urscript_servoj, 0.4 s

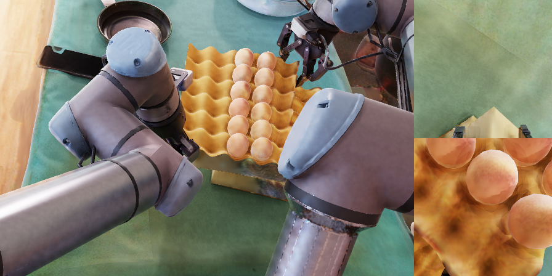R joints 69 -49 57 -93 -80 39, 755 -414 172, -3 18 -98, 87 49 7, 63. L joints 43 -67 96 -138 -98 8, 541 -137 166, 12 -34 -93, 83 55 -9, 53. Camera 18 3 909, 58 -21 -79, -12 -98 17
servoj([1.1971, -0.8492, 1.0029, -1.6232, -1.4024, 0.6832]) # right
rq_move(72) # right
servoj([0.7530, -1.1664, 1.6711, -2.4108, -1.7112, 0.1337]) # left
rq_move(102) # left

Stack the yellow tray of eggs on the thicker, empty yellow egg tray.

servoj([1.1608, -0.8342, 0.9818, -1.6139, -1.4060, 0.6574]) # right
rq_move(183) # right
servoj([0.7246, -1.1199, 1.6111, -2.4091, -1.7051, 0.1157]) # left
rq_move(183) # left
